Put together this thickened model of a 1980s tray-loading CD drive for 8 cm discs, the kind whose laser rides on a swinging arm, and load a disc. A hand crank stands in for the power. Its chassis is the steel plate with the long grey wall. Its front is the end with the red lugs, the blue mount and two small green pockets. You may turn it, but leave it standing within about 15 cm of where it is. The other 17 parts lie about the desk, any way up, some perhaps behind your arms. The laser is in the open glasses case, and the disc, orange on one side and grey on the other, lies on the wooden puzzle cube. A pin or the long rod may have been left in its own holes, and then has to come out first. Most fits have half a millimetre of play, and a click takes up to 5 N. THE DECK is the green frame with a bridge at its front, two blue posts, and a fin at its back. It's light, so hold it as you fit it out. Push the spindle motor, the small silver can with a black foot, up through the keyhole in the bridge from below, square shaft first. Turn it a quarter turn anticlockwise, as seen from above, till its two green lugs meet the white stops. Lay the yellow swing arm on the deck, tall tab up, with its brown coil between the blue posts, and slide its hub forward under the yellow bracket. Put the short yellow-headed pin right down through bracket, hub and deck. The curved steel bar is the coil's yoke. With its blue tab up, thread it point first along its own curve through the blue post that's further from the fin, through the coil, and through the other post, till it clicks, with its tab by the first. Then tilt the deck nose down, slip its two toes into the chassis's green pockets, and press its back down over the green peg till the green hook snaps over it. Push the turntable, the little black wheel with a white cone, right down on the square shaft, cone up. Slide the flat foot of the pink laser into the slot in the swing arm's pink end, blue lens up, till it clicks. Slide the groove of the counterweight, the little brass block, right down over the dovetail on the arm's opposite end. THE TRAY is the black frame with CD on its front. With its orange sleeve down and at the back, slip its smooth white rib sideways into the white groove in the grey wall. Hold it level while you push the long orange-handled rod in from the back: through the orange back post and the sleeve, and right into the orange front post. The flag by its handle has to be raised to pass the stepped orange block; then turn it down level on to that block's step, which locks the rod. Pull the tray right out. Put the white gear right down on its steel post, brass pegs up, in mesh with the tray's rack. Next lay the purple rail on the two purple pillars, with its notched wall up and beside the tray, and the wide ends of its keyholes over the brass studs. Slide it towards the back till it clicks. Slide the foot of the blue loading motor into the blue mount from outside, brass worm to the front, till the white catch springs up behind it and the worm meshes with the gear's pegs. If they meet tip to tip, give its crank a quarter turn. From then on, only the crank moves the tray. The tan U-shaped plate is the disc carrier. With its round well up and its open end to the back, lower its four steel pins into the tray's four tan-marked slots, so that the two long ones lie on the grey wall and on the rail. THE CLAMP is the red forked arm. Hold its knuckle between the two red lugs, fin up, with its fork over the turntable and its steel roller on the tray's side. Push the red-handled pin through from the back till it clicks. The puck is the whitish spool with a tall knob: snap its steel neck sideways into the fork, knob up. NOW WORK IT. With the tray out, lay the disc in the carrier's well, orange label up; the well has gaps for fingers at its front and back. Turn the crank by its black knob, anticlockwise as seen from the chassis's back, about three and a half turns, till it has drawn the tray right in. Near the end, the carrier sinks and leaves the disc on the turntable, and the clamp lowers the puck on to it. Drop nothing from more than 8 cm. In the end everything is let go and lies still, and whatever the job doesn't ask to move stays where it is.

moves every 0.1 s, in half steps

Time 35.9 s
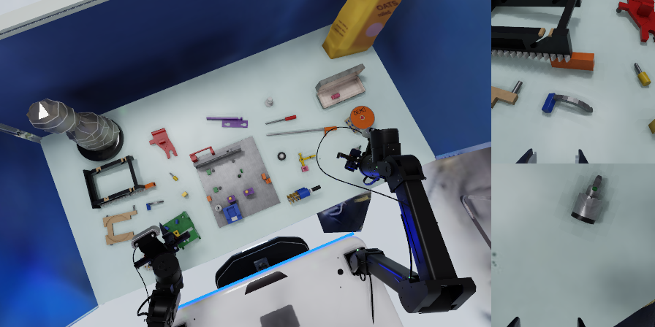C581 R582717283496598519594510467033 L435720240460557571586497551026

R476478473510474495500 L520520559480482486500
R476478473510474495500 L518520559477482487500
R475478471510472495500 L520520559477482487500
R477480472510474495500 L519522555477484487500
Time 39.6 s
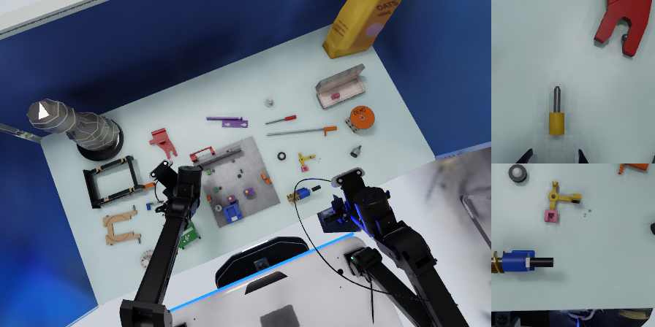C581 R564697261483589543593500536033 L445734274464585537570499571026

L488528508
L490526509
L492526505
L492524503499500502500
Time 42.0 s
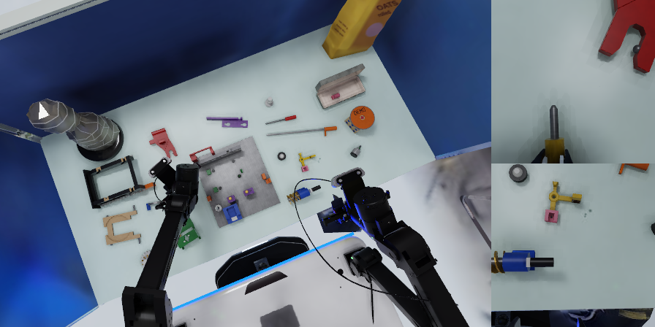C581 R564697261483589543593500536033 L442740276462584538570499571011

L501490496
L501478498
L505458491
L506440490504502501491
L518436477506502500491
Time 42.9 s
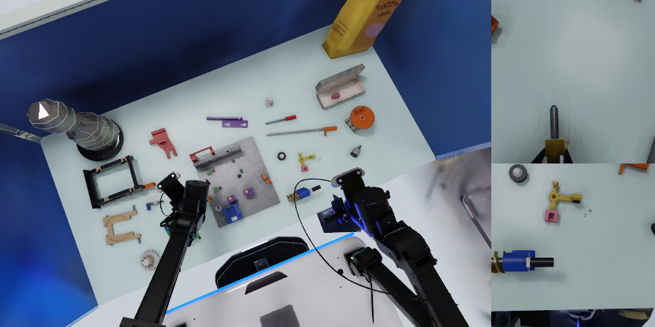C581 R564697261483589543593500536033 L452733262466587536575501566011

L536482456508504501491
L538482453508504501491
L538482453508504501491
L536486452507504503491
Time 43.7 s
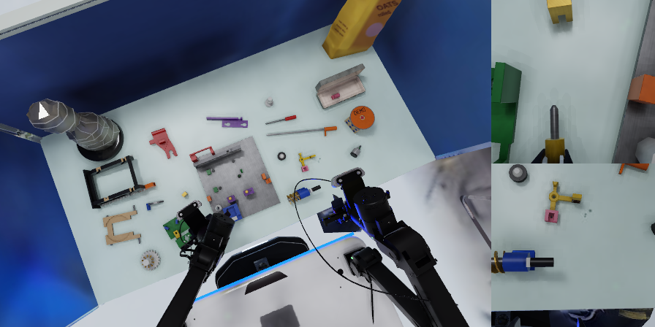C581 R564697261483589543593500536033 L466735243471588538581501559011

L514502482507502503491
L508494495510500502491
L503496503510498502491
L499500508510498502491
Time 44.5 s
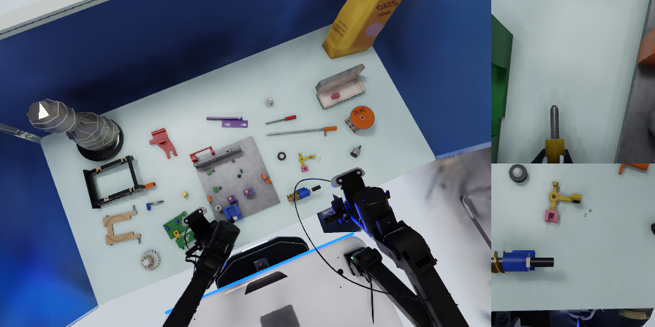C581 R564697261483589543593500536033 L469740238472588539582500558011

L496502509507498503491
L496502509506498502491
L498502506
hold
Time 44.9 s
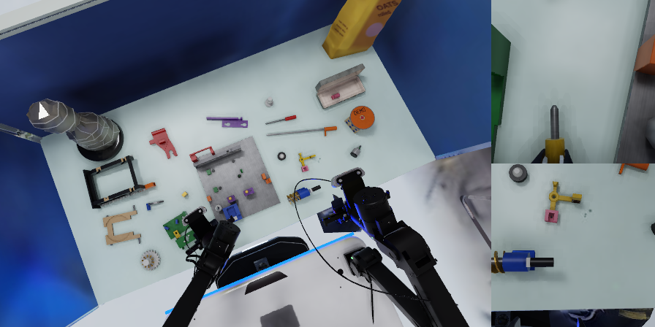C581 R564697261483589543593500536033 L468740240471586541581500558011

hold
hold
L502500501502500501514
L502502501502500501511
L499500502502500501508
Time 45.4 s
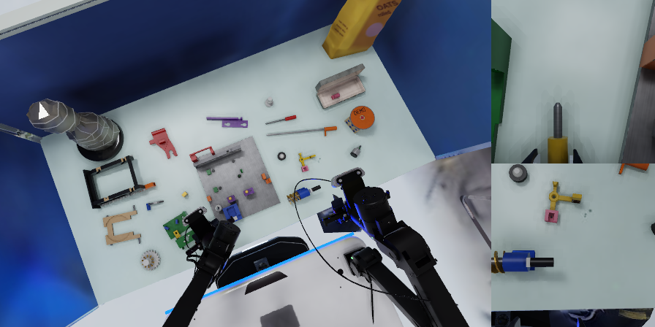C581 R564697261483589543593500536033 L468741239471587540582501558021

L502494505
L500494504
L500494504
L502486501
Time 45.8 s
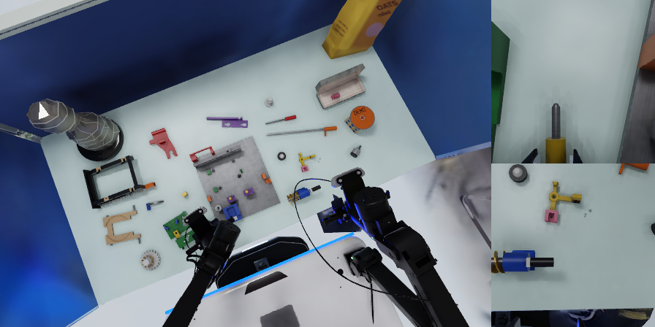C581 R564697261483589543593500536033 L468741239471587541582500558021

L504480495
L510462487
L512450481500498500500
L513444477
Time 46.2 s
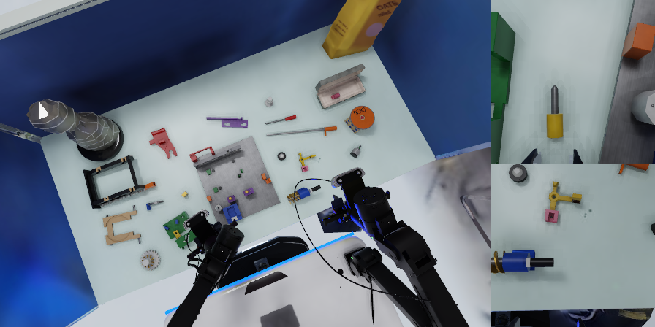C581 R564697261483589543593500536033 L471736237472587541582499557021

L509448476
L502468484
L496484494
L494494500
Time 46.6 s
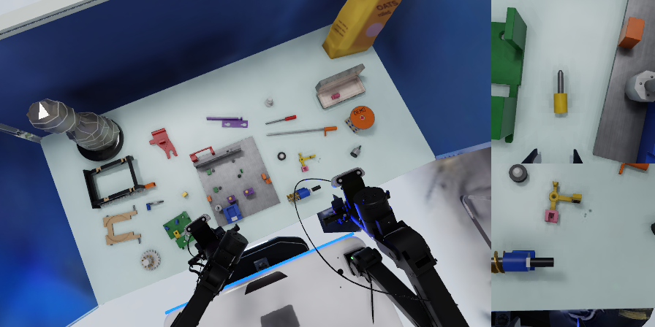C581 R564697261483589543593500536033 L472730234472587540582499558021

L495494502
L497494503
L497494503
L497494503
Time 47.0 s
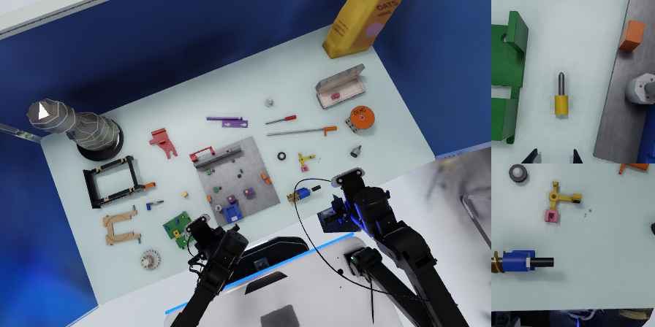C581 R564697261483589543593500536033 L472730234471587541581500558021

L497496501
hold
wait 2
L489500506499492497500
L479500511498484495500
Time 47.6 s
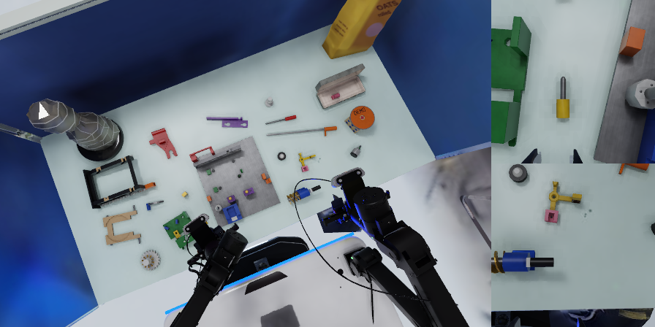C581 R564697261483589543593500536033 L471729235470587540580499560021

L466500517493472491500
L459504518490466487500
L454506519491464486500
L455506517489462483500
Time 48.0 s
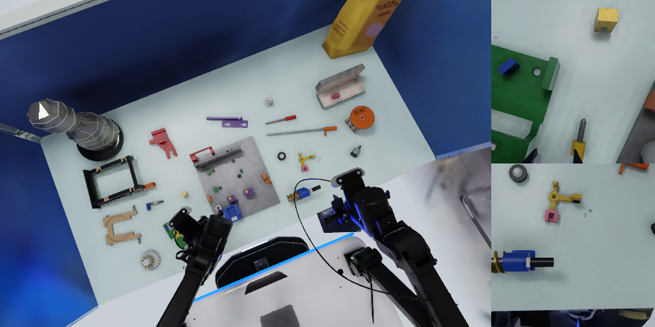C581 R564697261483589543593500536033 L462728240468590531565497576021

L457506517489462483500
L458506520489462483500
L459506518489462483500
L459506518489462483500
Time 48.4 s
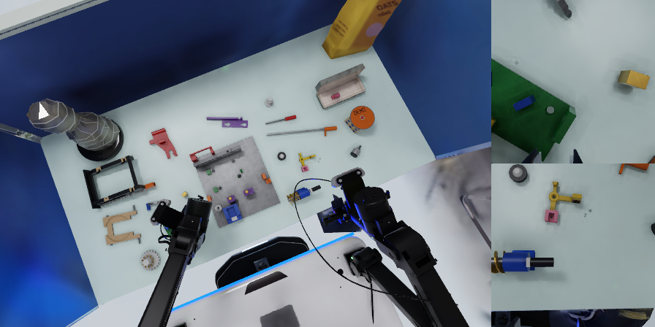C581 R564697261483589543593500536033 L453728245470594519543496590021

L457506517489462483500
L457506516489462483500
L459506516489462483500
L459506516489462483500
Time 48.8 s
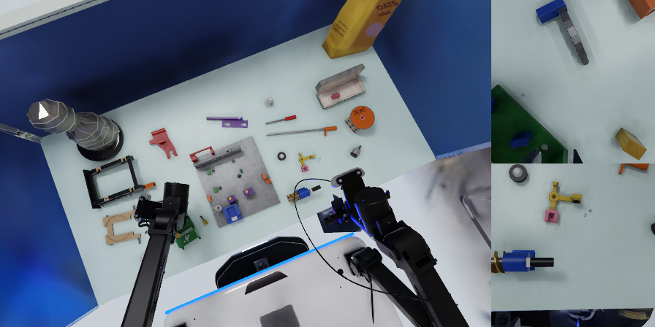C581 R564697261483589543593500536033 L443727250475596508519497598021

L459506516490460481500
L462504515491462484500
L480506507492476486500
L483506504492480488500
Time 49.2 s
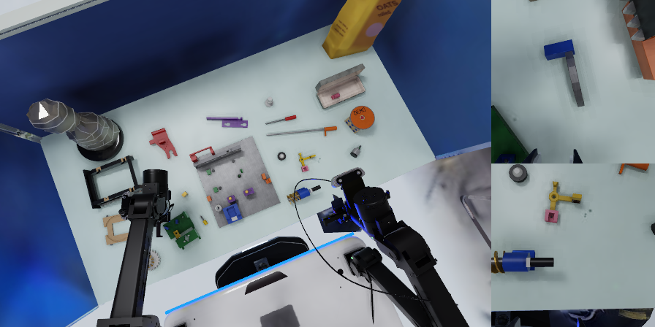C581 R564697261483589543593500536033 L436727253480598501500499600021

L484506507492480488500
L480504507494478489500
L486504503495482490500
L493504502495486490500
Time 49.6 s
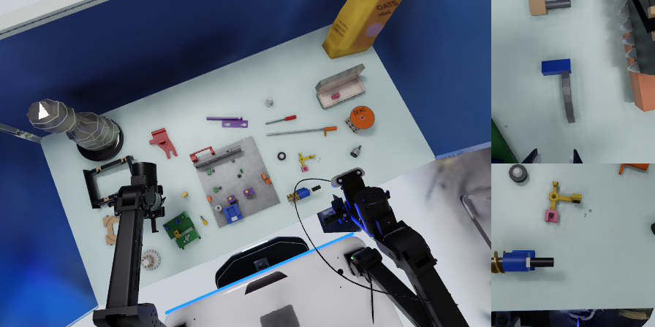C581 R564697261483589543593500536033 L431727255485599496487502599021

L495506502495488492500
L495506502495488492500
L493506502495488492500
L492504503495488492500
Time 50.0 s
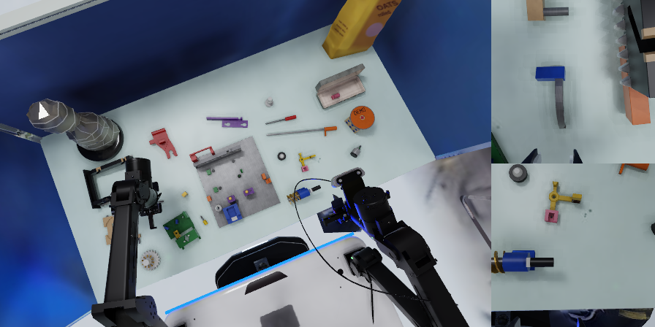C581 R564697261483589543593500536033 L429727257488599494480504598021

L497506501497490492500
L503506497498494495500
L506504496498498495500
L506504496
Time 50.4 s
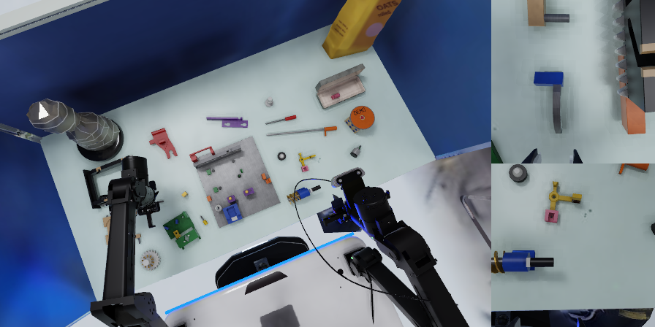C581 R564697261483589543593500536033 L428727257489599493477504597021

L506504496
L508506497
L505504498
L503504497
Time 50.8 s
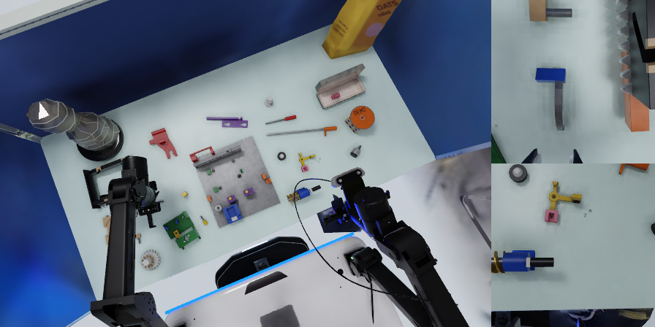C581 R564697261483589543593500536033 L429728257491599493477505597021

hold
hold
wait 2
L498512499499500497500
L496524499498500495500
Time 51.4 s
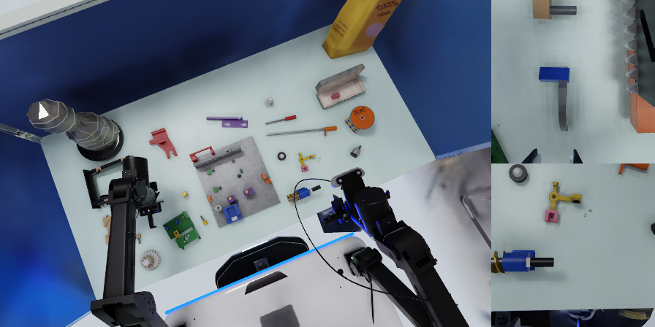C581 R564697261483589543593500536033 L429729256492599491477507597021

L496536499496500494500
L496538499498502495500
L498530499
L499524502
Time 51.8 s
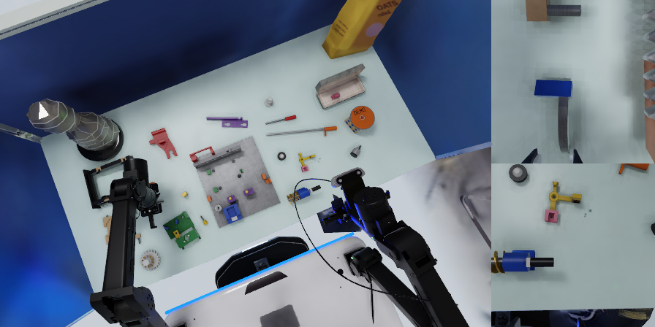C581 R564697261483589543593500536033 L429735256495599489477509597021

L499520504501502498500
L497518501
L498516499
L498516499
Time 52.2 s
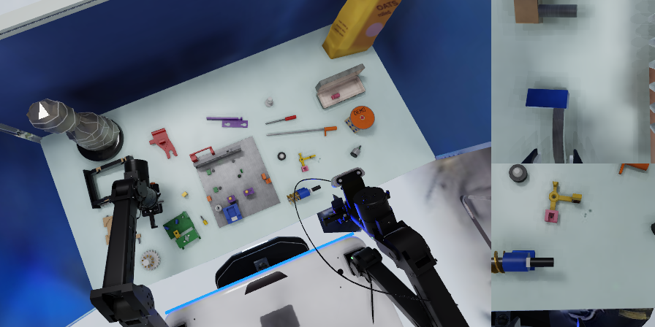C581 R564697261483589543593500536033 L428738256495599490478509597021

L499516502
L499518502
L499512502
L497506501
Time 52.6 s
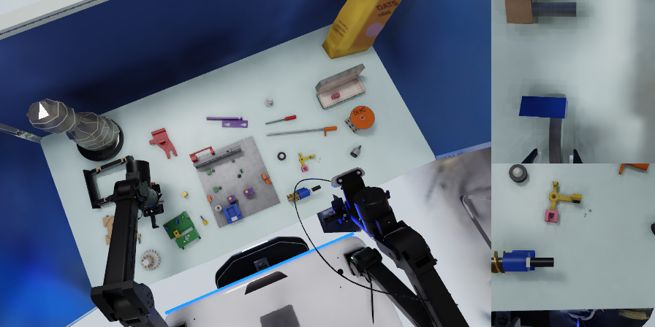C581 R564697261483589543593500536033 L428741255495599490478509597021

hold
L500502500500500500480
L500500500500500500480
L500500500500500500492
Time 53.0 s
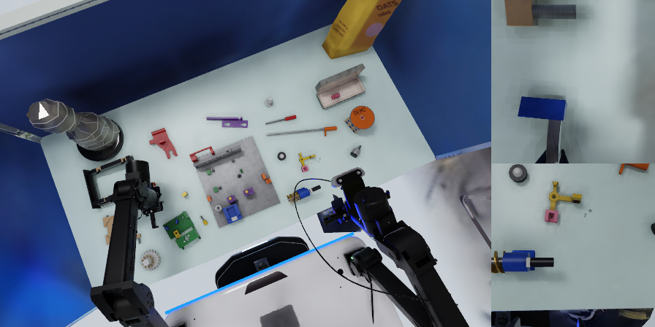C581 R564697261483589543593500536033 L428741255495599489478509597007

L500500500500500500495
L500502500500500500495
L500502500500500500495
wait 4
R479500498493504506500 L500486500
R461500496489508513500 L500470500
R439498491481512521491 L504452501499498497495
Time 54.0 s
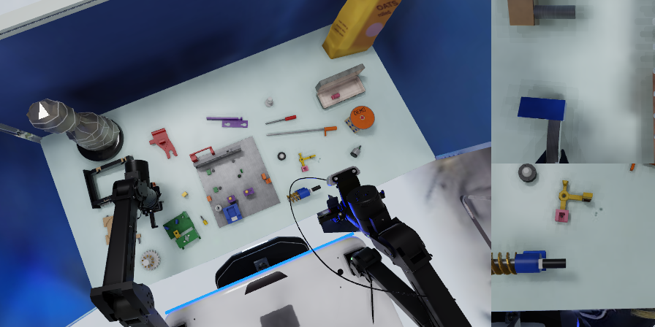C581 R559697260481590539594505534031 L428739256496599489478509597007

R426496486479514526491 L506440500500496496495
R440498488482512523495 L505450498
R440496489482514523500 L517456496500490489495
R430494492479516526500 L527456498500482483495
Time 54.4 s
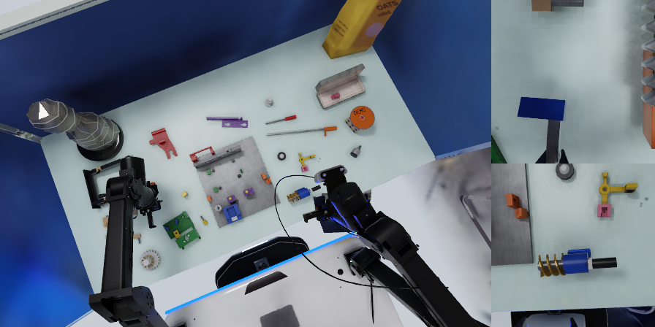C581 R547697258471591530594522525025 L430731256501599489475511596007

R438496493482512523500 L525462497500484485495
R439494491482514523500 L531466497498480482495
R429494489482514525500 L537464497498476478495
R436494492482512523500 L532470500497480480495
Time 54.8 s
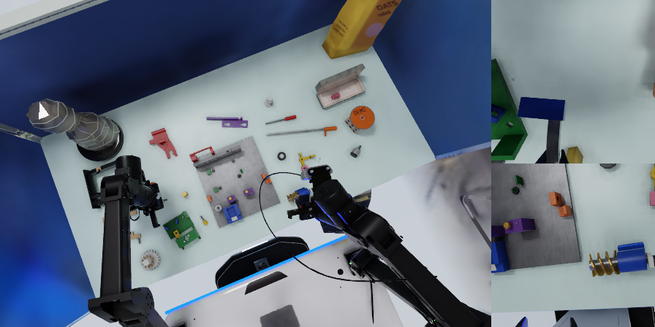C581 R535697256461589522592537515025 L436726256514598490466515593007

R436494492482512523500 L533472498498478478495
R428492491481514527500 L537472497497476475495
R437492491482512523500 L533474498497478480495
R436490492482512525500 L535468499498478478495
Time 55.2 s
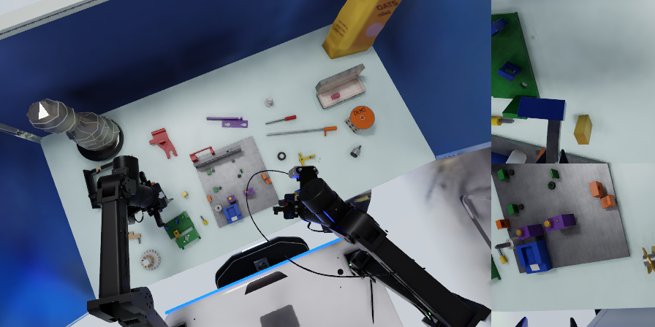C581 R524697255451586515587549503025 L441723256528595490457522588007

R428492491479514526500 L540464501499476476495
R436492492482510523500 L534464500500480478495
R436492492482512523500 L534464500500478478495
R428492491481514527500 L539462500499476474495
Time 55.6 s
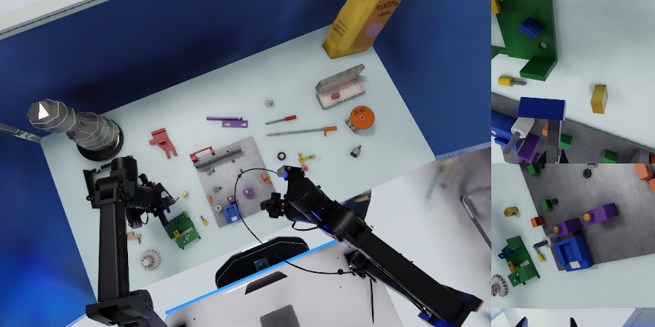C581 R514697254442581511581559492025 L447719256539592493451528582007

R437492491482510523500 L534466500498478478495
R436492492482512523500 L535464503498478478495
R428492491479514526500 L540462503499476474495
R437492491482510523500 L535464503501480477495
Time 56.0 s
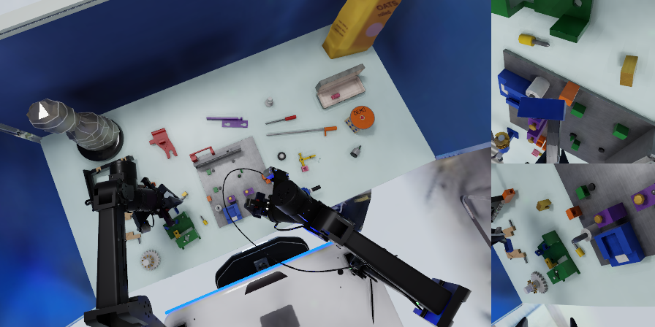C581 R501697252431572506569569477025 L454714256554584499444537574007

R437490491482510525500 L537464504501478477495
R428490491479512526500 L542464503499474474495
R439492491482510523500 L535464505501478477495
R441490492482510523500 L540460507499478474495
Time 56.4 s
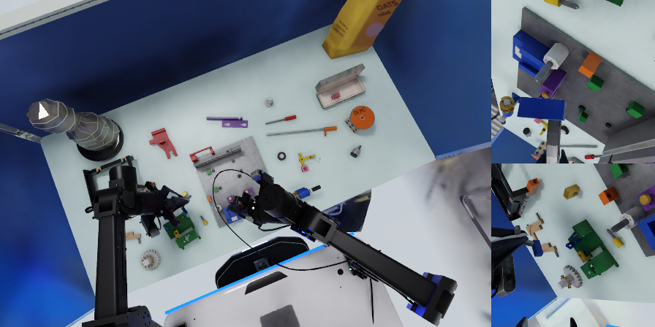C581 R490697251422563504558574465025 L459710256564576506440545566007

R443488493483510521500 L543460504500476472495
R454490493486508518500 L537464504501480477495
R477490498494504510500 L534464507500482478495
R491492501498502506500 L532466506500482478495
